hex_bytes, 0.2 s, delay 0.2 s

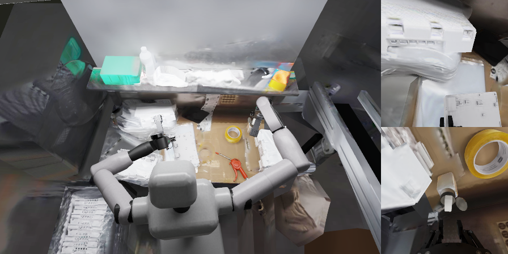R 377 1157 698, 12 94 32, -93 -1 38, 24. L -151 1246 590, 13 90 42, 95 -23 21, 7. Camera 1337, -2 88 48, 100 2 0

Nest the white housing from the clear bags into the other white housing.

800800800800800800A497CC80A71A7277C898DFFF
